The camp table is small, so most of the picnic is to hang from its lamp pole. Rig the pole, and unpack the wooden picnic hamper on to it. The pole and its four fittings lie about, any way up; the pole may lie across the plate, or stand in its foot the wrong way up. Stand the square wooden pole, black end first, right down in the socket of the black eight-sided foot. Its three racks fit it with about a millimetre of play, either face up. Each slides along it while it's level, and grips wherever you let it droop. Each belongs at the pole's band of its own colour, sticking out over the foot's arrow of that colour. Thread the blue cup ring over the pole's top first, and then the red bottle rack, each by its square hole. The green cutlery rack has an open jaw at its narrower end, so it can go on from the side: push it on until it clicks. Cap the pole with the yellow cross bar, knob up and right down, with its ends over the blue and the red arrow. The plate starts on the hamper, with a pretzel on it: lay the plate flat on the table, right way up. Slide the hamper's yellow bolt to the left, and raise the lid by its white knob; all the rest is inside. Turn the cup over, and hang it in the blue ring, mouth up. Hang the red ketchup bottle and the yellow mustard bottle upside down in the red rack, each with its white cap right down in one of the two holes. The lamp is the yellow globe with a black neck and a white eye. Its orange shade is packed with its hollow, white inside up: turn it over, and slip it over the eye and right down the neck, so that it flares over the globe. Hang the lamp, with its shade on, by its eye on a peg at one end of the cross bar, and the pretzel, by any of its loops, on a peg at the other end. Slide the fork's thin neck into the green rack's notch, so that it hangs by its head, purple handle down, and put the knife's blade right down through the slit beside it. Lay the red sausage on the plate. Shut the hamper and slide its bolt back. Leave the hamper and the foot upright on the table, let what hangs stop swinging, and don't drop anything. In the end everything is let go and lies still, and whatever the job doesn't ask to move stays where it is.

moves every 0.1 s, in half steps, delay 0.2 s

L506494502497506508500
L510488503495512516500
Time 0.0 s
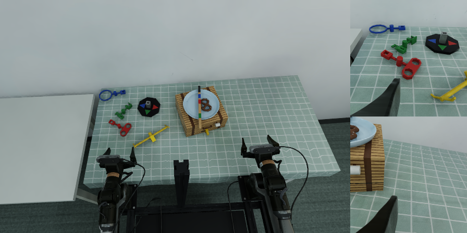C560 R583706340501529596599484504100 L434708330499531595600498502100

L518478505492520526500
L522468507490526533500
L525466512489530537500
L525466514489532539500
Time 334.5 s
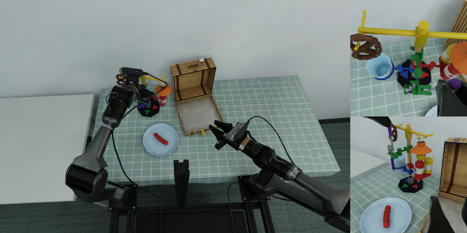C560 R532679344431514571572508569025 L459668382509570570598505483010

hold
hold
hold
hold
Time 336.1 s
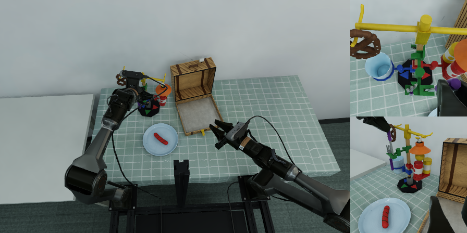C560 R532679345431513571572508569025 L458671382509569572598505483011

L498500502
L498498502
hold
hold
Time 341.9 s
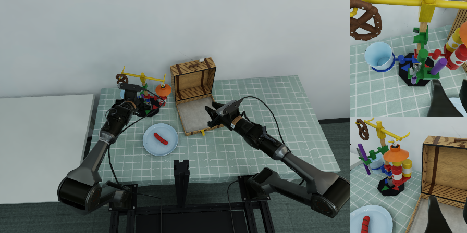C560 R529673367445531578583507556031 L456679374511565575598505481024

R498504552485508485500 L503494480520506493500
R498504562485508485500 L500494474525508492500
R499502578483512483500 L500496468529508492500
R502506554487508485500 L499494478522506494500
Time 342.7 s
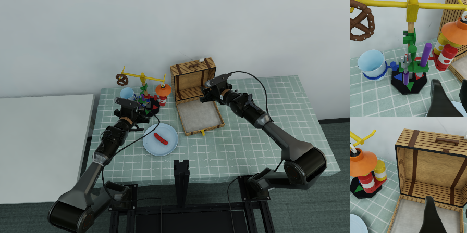C560 R527673390460550577589501546037 L456680365521546586597503474024

R504506552488510493500 L492492475524502494500
R506502563486512495500 L488494471526500494500
R505500578484514495500 L484496463531500492500
R506504553486512495500 L490496473524500494500
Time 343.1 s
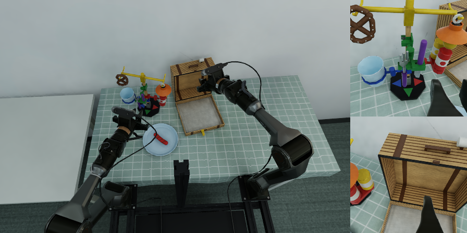C560 R527673401466555576591500541037 L455680360524534591596504473024

R507506551486512495500 L490494477522500496500
R506504553488512497500 L489492481520498495500
R508502559490514497500 L487494479518498497500
R511504551490512497500 L489494483516498497500
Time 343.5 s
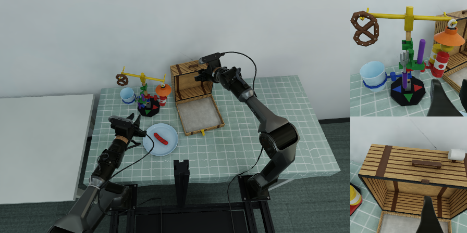C560 R527673412472560575594501535037 L454680356526522594596504473024

R508504529492508497500 L493494489512498497500
R509506521492506497500 L494494496508498499500
R509504519494506498500 L496494498506498498500
R511504519494506498500 L496496498
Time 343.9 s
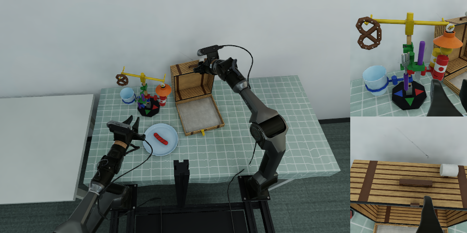C560 R528673420476562575595501530037 L453680354526517595596505473024

R511504515494506498500 L496496498
R511504513494506496500 L496496500
R509504511494506496500 L498496500
R509504511496506498500
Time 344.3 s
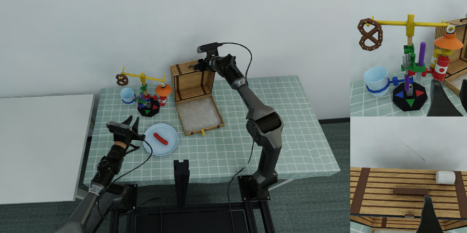C560 R528674424479563574596501527037 L452680354525515596596505474024

R509504511496506498500
R508502507
R506500500
R506500494
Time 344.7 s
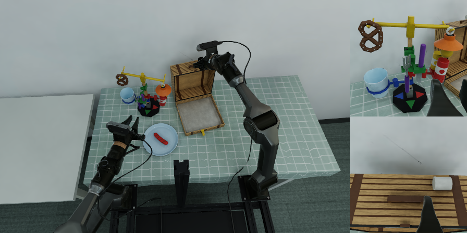C560 R529675427481564574597500525037 L452680354525515596596505474024

R506500494
R504500494
R506500494
R504498494
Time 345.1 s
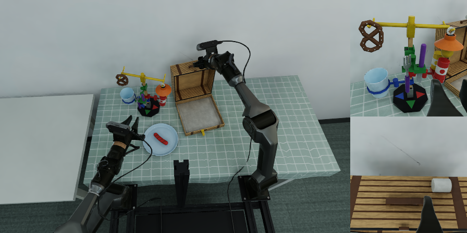C560 R529675427481564574597500524037 L452680354525515596596505474024

R502498496
R502496496
R500496498
R500496498
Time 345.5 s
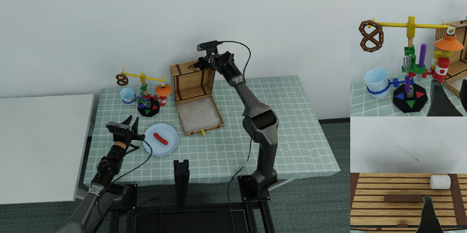C560 R530675427482566573597499524037 L452680354525515596596505474024

R500494498
R500496498
R500496498
hold
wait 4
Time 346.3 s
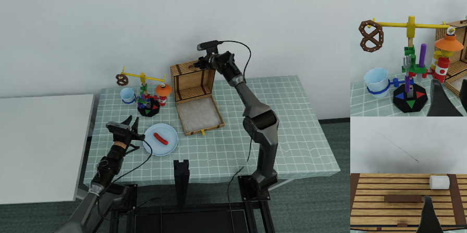C560 R530675427482565574597500524037 L452680354525515596596505474024

R495514516
R492526530
R492526530
R494532532
R492530532
R492526532
R492522526
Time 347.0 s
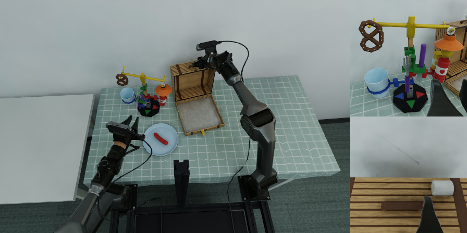C560 R529678430483566573597499523037 L452680354525515596596505474024

R492518524
R493516522
R491516521
R491518521
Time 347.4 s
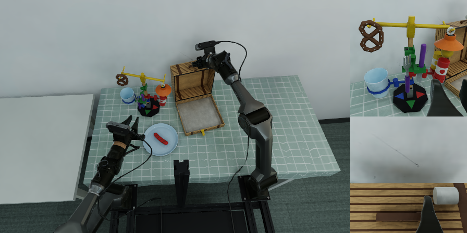C560 R529680433483566573597499523037 L452680354525515596596505474024

R491520521
R493516518
R495512512
R495508510
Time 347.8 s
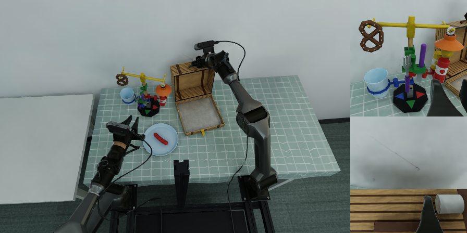C560 R528682435483566573597499523037 L452680354525515596596505474024

R495508508
R493508508
R493508508
R496506506
R496504504
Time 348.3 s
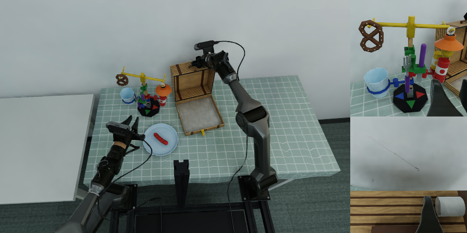C560 R528683436483566574597499523037 L452680354525515596596505474024

R498502502500498502462
R498500502500498502462
R500500500500500502477
R500502500500500500479
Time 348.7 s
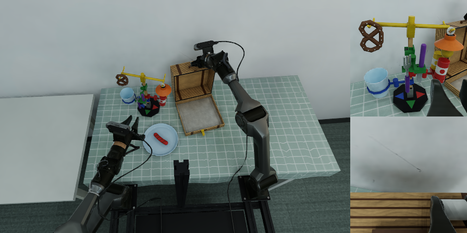C560 R527683436482565573597500524022 L452680354525515596596505474024

R500500500500500500479
R500500500500500500479
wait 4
R506496472496500500490
R512492447492500499490
R517492421488500497490
R522494407486500495490
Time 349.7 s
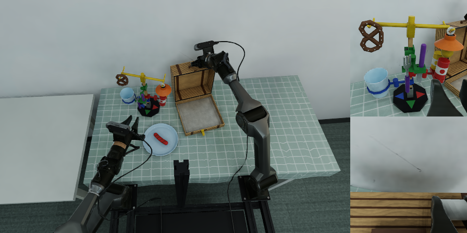C560 R528683434481565573597500525022 L452680354525515596596505474024

R520498417486500495490
R520506417486500497490
R520510413486500495490
R520512419486500495490
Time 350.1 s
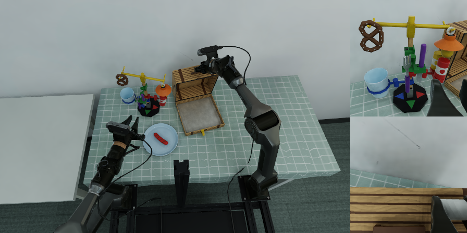C560 R531681422482570569597500525022 L452680354525515596596505474024

R520520419486500495490
R522524415486502495490
R519526421486502495490
R519532423486502495490
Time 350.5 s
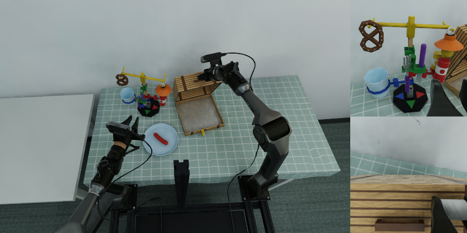C560 R535683409483574565597500525022 L452680354525515596596505474024

R521538421486502495490
R521538427486502497490
R521544427486502495490
R519552427486502495490
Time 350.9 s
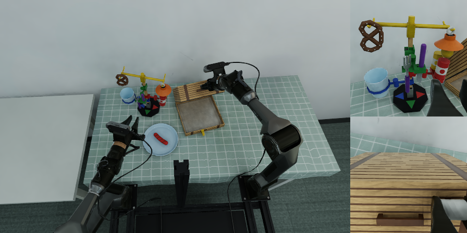C560 R538687397484578561597500525022 L452680354525515596596505474024

R516548435486502497490
R518556437486502495490
R518562435486502495490
R516558441488502497490
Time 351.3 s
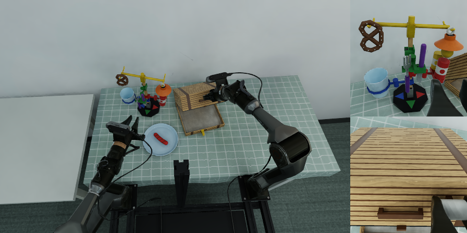C560 R540693387486581556597500525022 L452680354525515596596505474024

R516564445486502497490
R513570449488502495490
R511562455490500497490
R511568461490502497490
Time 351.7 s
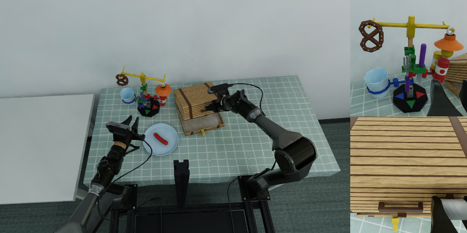C560 R543703377487585550597500525022 L452680354525515596596505474024

R508566464492500497490
R506560470492500497490
R503552478
R503546482494500498490
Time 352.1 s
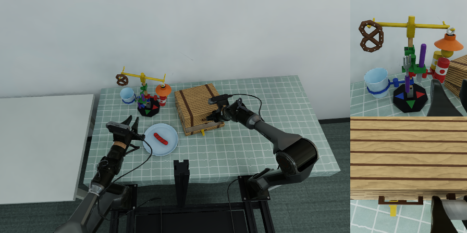C560 R545714371489588545597500525022 L452680354525515596596505474024

R503540484
R503534488
R501528490496500498490
R501524492
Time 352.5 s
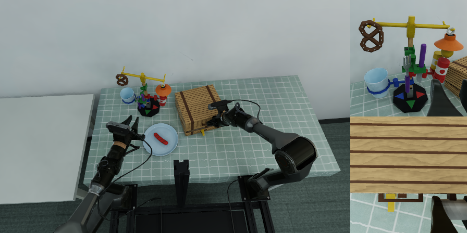C560 R545720368489589543597500525022 L452680354525515596596505474024

R501522492
R501524492496500498490
R503524492
R502520494
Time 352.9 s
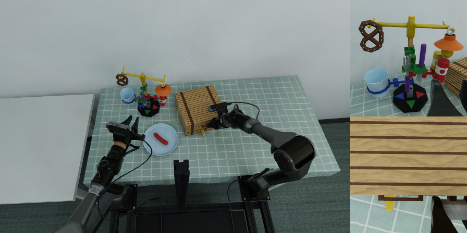C560 R546723367490590542597500525022 L452680354525515596596505474024

R500514496
R500508496
R500506496
R500506496
